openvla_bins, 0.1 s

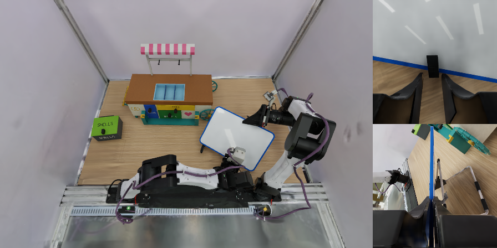R 281 -15 799, -94 -17 29, 31 -7 95, 6. L 212 191 837, 32 -43 84, 93 31 -20, 26. Camera 863, -2 -51 -86

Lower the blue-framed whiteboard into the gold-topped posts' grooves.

128 128 128 128 128 128 0 128 128 128 128 128 128 76
